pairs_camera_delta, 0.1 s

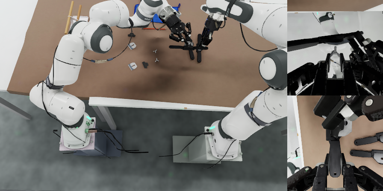R 313 -266 1143, -24 69 68, 11 -68 73, 24. L 238 -288 1121, 54 81 -23, 83 -56 2, 23. Camera 1114, 1 -37 -93

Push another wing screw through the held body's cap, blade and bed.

R: position x=+0 y=+0 z=+0 grip=-24 | L: position x=+0 y=+3 z=+7 rotation rx=-0.4 ry=+0.0 rz=-0.3 grip=-23
